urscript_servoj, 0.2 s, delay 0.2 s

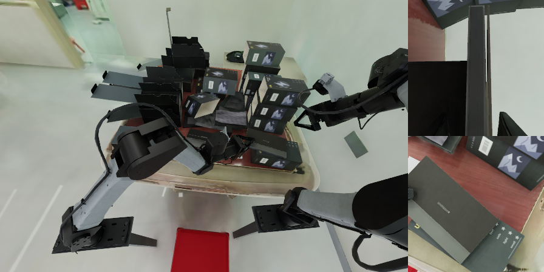R joints -33 69 75 -77 -25 -47, 237 -381 242, 49 19 -85, 33 -95 -2, 98. L joints -62 140 74 61 8 -86, 272 -243 71, 34 -94 -8, -2 -10 100, 33. Camera -68 0 567, 61 -8 -79, -8 -100 4
servoj([-0.5722, 1.2002, 1.3088, -1.3354, -0.4332, -0.8233]) # right
rq_move(2) # right
servoj([-1.0756, 2.4456, 1.2888, 1.0720, 0.1461, -1.5073]) # left
rq_move(170) # left

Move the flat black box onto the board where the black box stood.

servoj([-0.5828, 1.1947, 1.3371, -1.3474, -0.4579, -0.8442]) # right
rq_move(0) # right
servoj([-1.0884, 2.4520, 1.3071, 1.0667, 0.1246, -1.5109]) # left
rq_move(255) # left
